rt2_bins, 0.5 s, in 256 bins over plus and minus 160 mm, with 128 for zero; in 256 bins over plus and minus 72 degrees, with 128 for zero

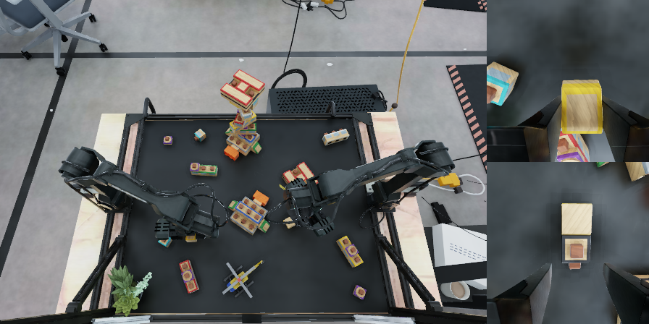R -56 -179 69, -6 13 -99, 87 49 1, 46. L -131 189 60, -16 1 -99, 3 -100 -1, 31. Camera -295 17 1010, 41 0 -91, 0 -100 0

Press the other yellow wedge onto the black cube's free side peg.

0 123 138 128 119 124 128 108 128 129 128 128 128 128 255
